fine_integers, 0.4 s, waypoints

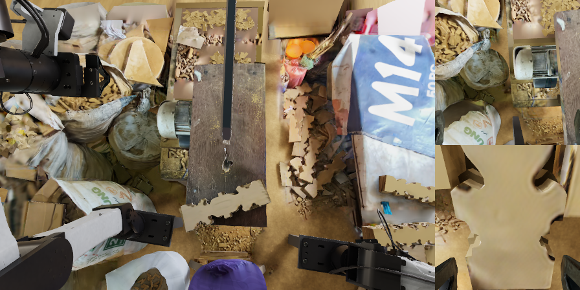R -11 -452 98, 1 -4 -100, -98 -18 0, 80. L 270 322 708, 46 3 -89, 4 -100 -1, 98. Camera 58 -2 1123, 26 11 -96, 14 -99 -7
-1103,-45179,9845,23967,-19888,473,7966,27012,32247,70830,-30353,-646,-7343,9820

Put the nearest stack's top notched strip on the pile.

-1100,-45123,9842,23986,-19896,451,4000,27015,32245,70838,-30354,-648,-7351,9820
